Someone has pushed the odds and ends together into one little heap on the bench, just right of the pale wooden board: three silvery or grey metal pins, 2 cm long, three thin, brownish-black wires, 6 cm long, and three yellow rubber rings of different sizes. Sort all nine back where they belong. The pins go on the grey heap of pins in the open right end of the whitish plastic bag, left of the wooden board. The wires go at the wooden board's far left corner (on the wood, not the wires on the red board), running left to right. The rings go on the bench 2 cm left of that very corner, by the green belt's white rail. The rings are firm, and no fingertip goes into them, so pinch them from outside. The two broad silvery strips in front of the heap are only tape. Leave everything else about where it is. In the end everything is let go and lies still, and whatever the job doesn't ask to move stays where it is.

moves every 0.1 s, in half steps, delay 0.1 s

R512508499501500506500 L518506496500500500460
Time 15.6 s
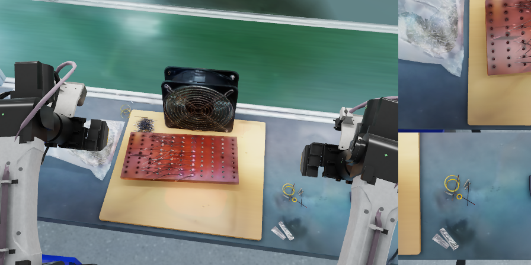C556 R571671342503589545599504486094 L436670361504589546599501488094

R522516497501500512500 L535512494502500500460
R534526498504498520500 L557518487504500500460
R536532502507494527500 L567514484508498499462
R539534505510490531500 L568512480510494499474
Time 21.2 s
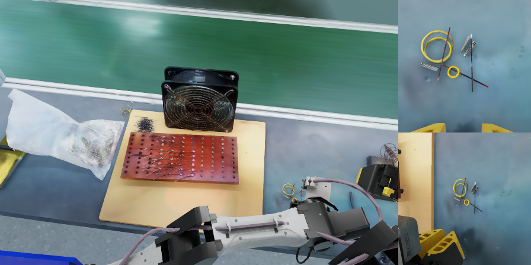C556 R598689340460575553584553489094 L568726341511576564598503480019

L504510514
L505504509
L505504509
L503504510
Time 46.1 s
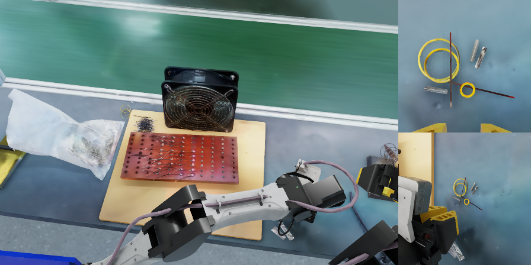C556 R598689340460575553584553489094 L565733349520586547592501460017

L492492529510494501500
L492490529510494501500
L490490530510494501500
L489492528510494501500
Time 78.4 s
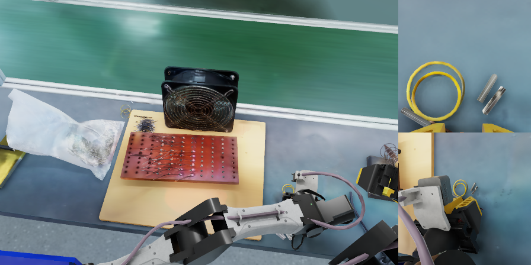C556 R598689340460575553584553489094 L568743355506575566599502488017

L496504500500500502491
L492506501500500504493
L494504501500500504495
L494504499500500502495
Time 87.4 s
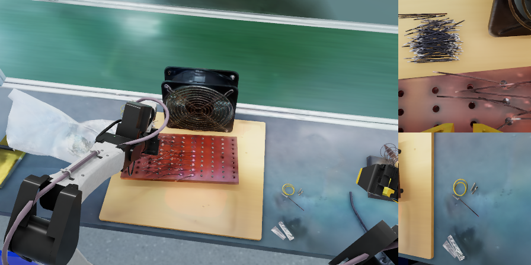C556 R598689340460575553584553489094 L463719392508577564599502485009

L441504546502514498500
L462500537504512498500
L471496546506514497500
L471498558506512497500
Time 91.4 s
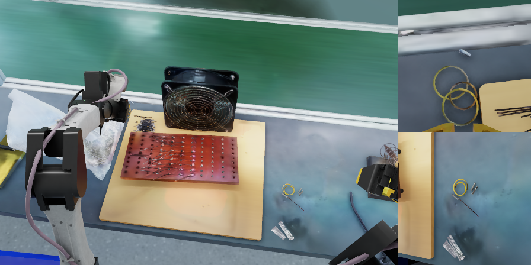C556 R598689340460575553584553489094 L443727426515574565597501477009

L497532559508498501500
L497544541
L496550521494498501500
L497544512494498501500
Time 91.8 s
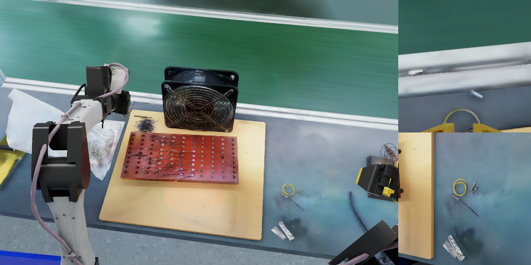C556 R598689340460575553584553489094 L443730434515572568597502477009

L497544508492498501500
L497542504492498501500
L496540500492498501500
L498538496492498501500
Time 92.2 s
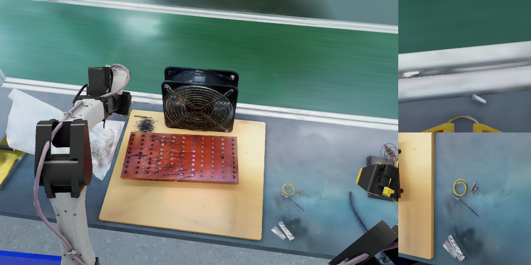C556 R598689340460575553584553489094 L443733435515573567597502477009

L498540496492498501500
L498542496490498501500
L498544496490498501500
L498538496492498501500
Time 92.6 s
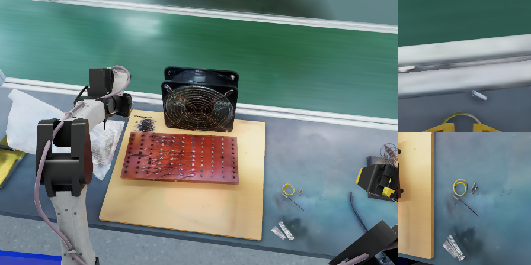C556 R598689340460575553584553489094 L443736435515574565597501477009

L498530496494498501500
L498526498
L498526498
L498526498
L498524498496498500514
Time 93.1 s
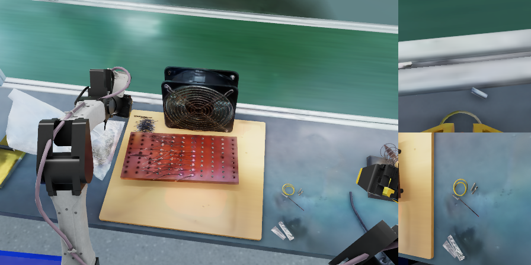C556 R598689340460575553584553489094 L443737434515575565597501477009

L498522498496498500510
L498512498498498500505
L498504500
hold
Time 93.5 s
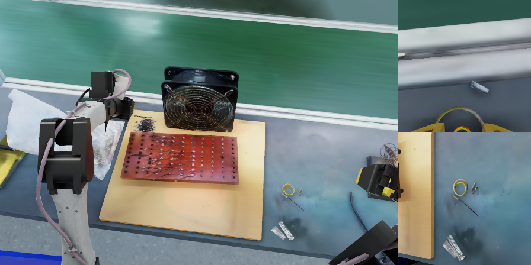C556 R598689340460575553584553489094 L443740434515576563597501477019

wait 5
L500480502504500500500
L500460504508500501500
L501420506516500500500
L499382510524500501500
L508370485524506501522
L515376458520510502522
L521416427510514503511
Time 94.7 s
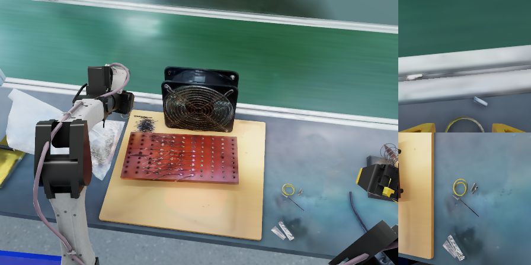C556 R598689340460575553584553489094 L442726434514570570597503478040

L527456412502518504500
L525478424500518502500
L533478423500520502500
L538472419502522502500
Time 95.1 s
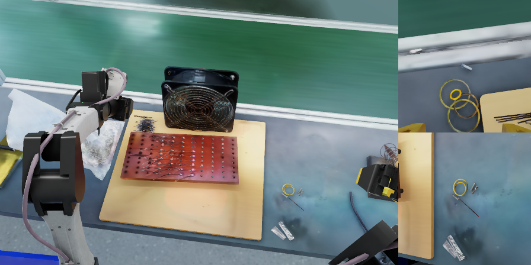C556 R598689340460575553584553489094 L443724422515571568596504474040

L541466420502522502500
L547464420504524501500
L552472415502524502500
L557480404498526500500
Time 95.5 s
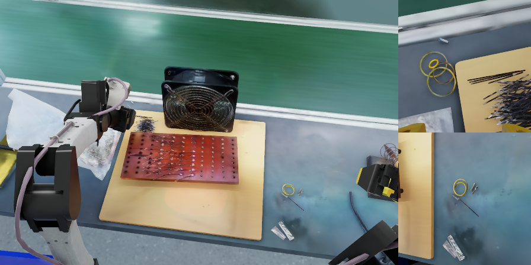C556 R598689340460575553584553489094 L448721411519572567594505467040

L544482430500522500500
L550482435500522500500
L562486432498522500500
L577488420496526500500
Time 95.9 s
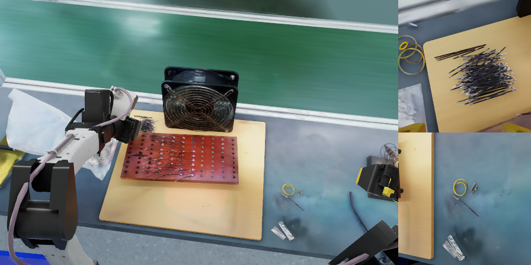C556 R598689340460575553584553489094 L454720401524573564591505460040

L559486436498520500500
L560488446498518502500
L568494447498518502500
L583496441496520502500
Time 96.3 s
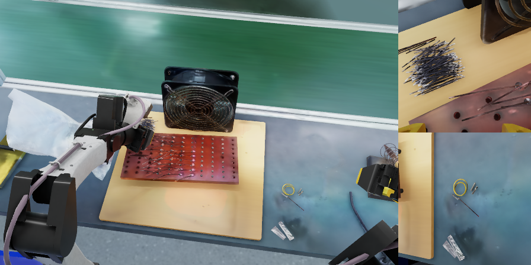C556 R598689340460575553584553489094 L465719395530574560587505451040

L558496450496514502500
L557494457498510502500
L561496456496510502500
L576496450496512502500
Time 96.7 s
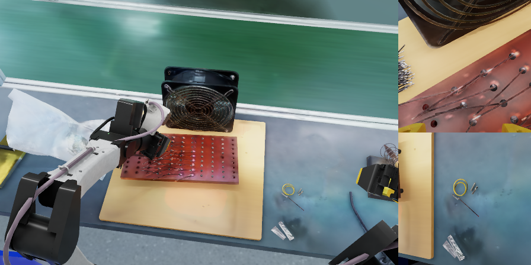C556 R598689340460575553584553489094 L476719389533576556582506443040

L556492461498510500500
L556490465498508500500
L560490464498508502500
L580488460498512502500
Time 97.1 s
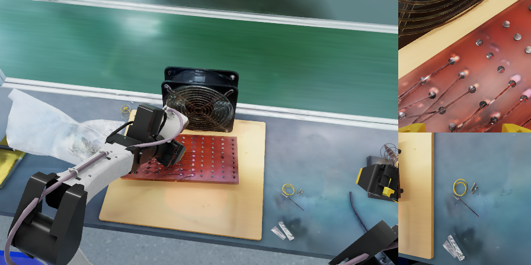C556 R598689340460575553584553489094 L487721383536578552578505438040

L561484474500510500500
L560488479498508500500
L563496474496508502500
L580496466496512502500
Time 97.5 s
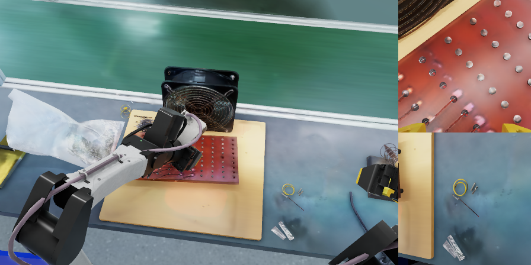C556 R598689340460575553584553489094 L498719379539578549574505433040

L561496472496510502500
L557494475496510502500
L563494474496510502500
L580494466498512502500
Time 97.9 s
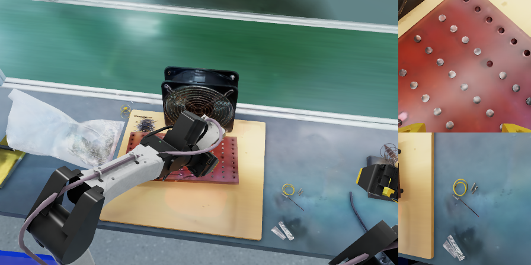C556 R598689340460575553584553489094 L509720375541580544569504428040

L563494472498510502500
L559494473496510502500
L563496472496510502500
L580496466496512502500
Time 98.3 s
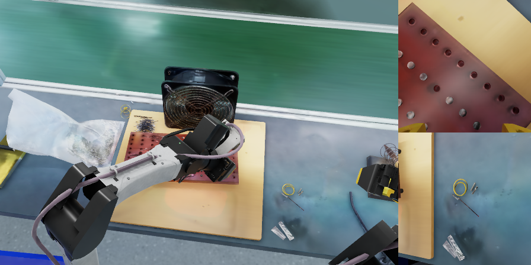C556 R598689340460575553584553489094 L521720371543581540564504423040

L561496470498510500500
L561500470498510500500
L563502472496510502500
L580506464496514502500
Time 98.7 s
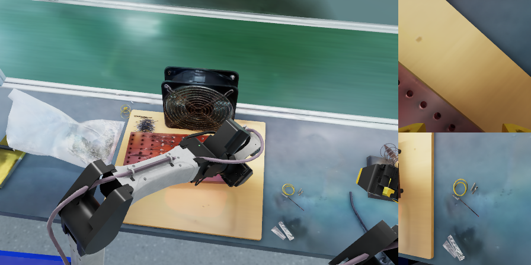C556 R598689340460575553584553489094 L532720367544582535559503420040

L561506468496512502500
L557510471496510502500
L561514472496510502500
L569516469496512502500
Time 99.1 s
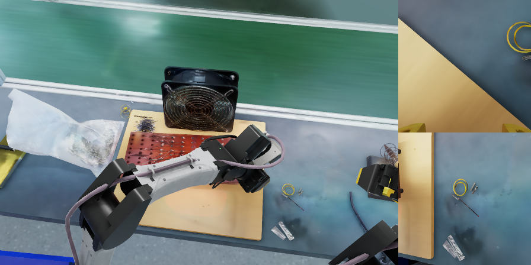C556 R598689340460575553584553489094 L543723363546583531554502416040

L555516469496512502500
L541518477498508502500
L532518484
L529518486
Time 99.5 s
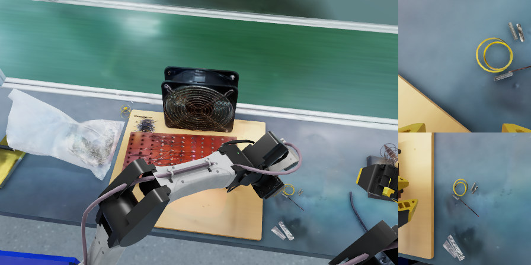C556 R598689340460575553584553489094 L550727360546584528550501414040

L527516489
L525510491
L523506491
L521504491
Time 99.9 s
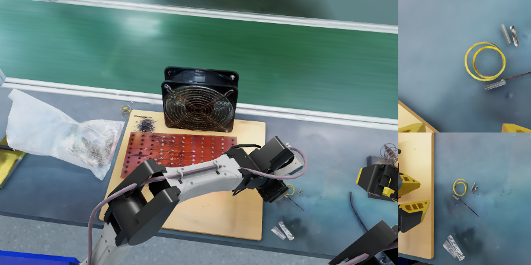C556 R598689340460575553584553489094 L553731359545585527550501413040

L519504492
L519504492
L517504492
L513500492
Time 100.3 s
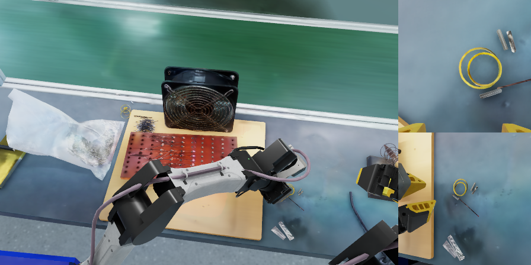C556 R598689340460575553584553489094 L555732359545585527550501414040

L511496493
L509494493
L509494493
L507496491
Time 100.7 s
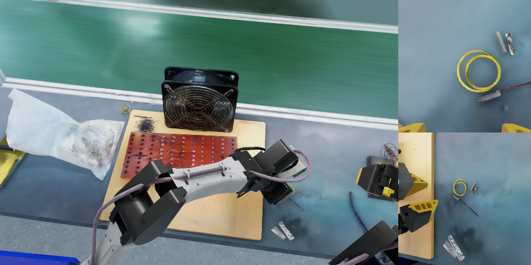C556 R598689340460575553584553489094 L556732359545585527550501414040

L507496491
L507496493
L504496498
L502496500
hold
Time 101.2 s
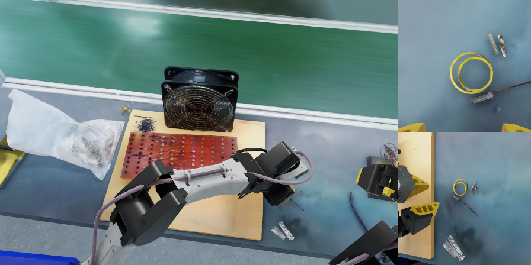C556 R598689340460575553584553489094 L556732358546585527550501413040

hold
L517506504502500498494
L531516510501500496494
L546526512501500494500
L544534511501500496500
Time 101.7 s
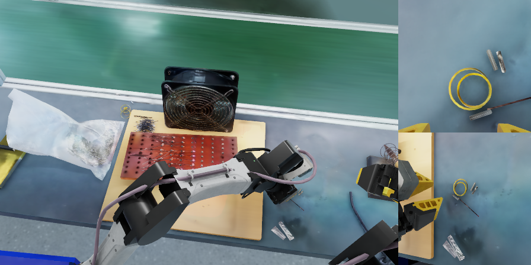C556 R598689340460575553584553489094 L561733360548583529550501413035

L537530509
L523528505
L512526503
L504520501
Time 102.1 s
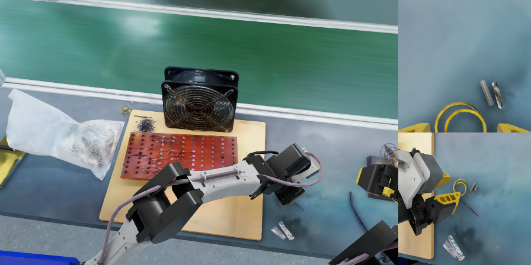C556 R598689340460575553584553489094 L566738361549582529550501413035

L500522500499500504500
L498522498
L498522496497500504500
L495524495497500506500
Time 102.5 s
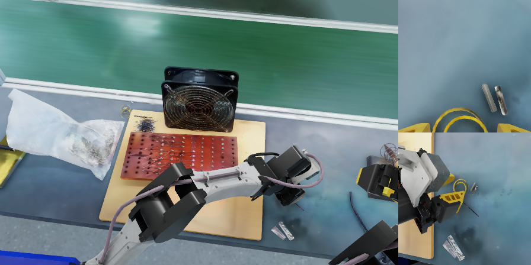C556 R598689340460575553584553489094 L566740362549582529550501413035

L496526497497500506500
L493528495497500506500
L493524495497500504500
L493518495
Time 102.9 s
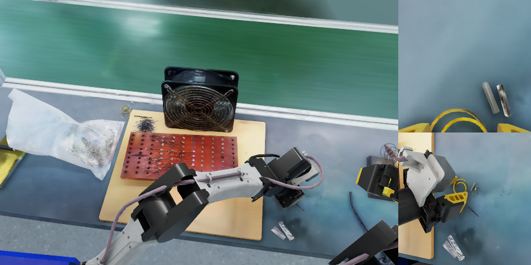C556 R598689340460575553584553489094 L566743361547583528550501413035

L494514497
L494512497
L494512497
L494512497
L494512497
L494512497
L494512497
L494510497
L494512497
L494510497
L494510497
L494510497
L494510497
L494510497
L494510499
L496508499
L496508499
L496508499
L496508499
L496508499
L496508499
L496508499
L496508499
L496508499498500502494
L496508499498500502494
L498506496498500502488
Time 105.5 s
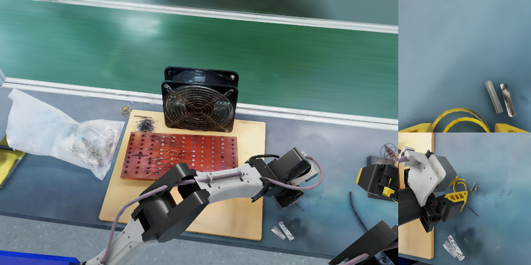C556 R598689340460575553584553489094 L566743362547583529550502414031

L500506496498500502488
L498506498500500502488
L498506500500500502488
L498506500500500502494
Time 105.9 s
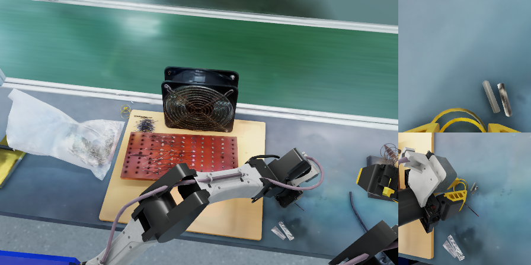C556 R598689340460575553584553489094 L566743361547583529550502413025

L498506500500500502494
L500496500500500500494
L500486502502500498504
L504466501503500494500
L504448503505500491500
L509420505506500487500
L511394507510500483500
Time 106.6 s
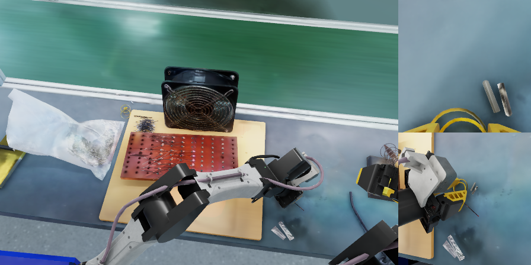C556 R598689340460575553584553489094 L566743361547584529550502413025

L511372507511500478500
L515350508515500472500
L522352513516500470500
L530356516516500470500
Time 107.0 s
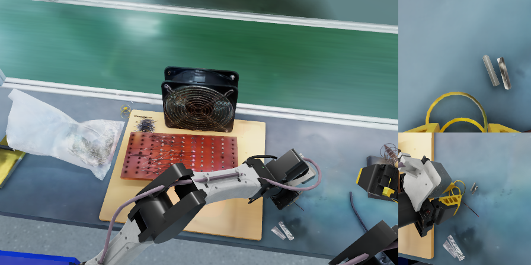C556 R598689340460575553584553489094 L563741359545585527550502413025

L515358510513500476500
L502360504510500483500
L498356502510500483500
L515356510513500476500
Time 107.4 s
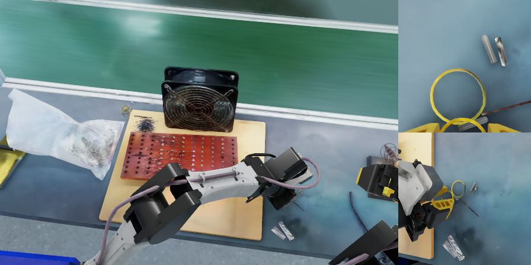C556 R598689340460575553584553489094 L559739357541588525550502413025

L516364512513500476500
L513374508511500478500
L513374508511500478500
L515372510513500476500
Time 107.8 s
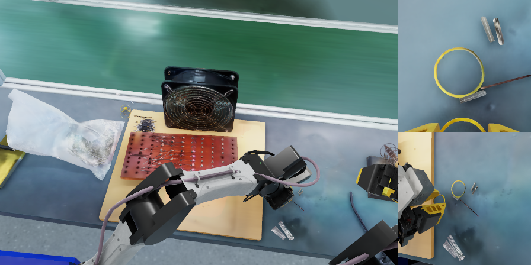C556 R598689340460575553584553489094 L556737356538590524550502413025

L515370510513502474500
L513374510513502476500
L513378508513502476500
L516382512513500476500
